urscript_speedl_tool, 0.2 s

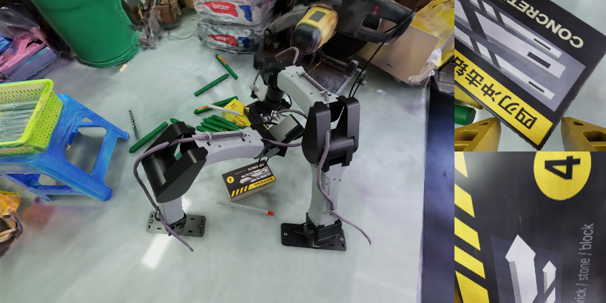R 124 623 474, -6 99 9, 87 1 49, 93. L 140 625 366, 24 79 56, 93 -2 -36, 42. Camera 712, -4 89 46, 100 5 0

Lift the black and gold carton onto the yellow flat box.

speedl(in_tool([0.005, -0.004, -0.068, -0.02, 0.11, 0.00]), a=5) # right
rq_move(0) # right
speedl(in_tool([-0.002, -0.002, -0.069, 0.00, 0.00, 0.00]), a=5) # left
rq_move(142) # left
